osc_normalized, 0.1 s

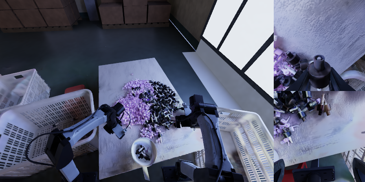R 218 -357 212, 16 -1 -99, -9 -100 0, 98. L 256 94 114, -1 2 -100, -73 68 1, 28. Camera -53 -54 856, 67 -3 -75, -6 -100 -2

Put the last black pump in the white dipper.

[0.000, 0.000, 0.000, 0.000, 0.000, 0.000, -1.00, -0.007, -0.013, 0.002, 0.003, 0.003, -0.002, 1.00]
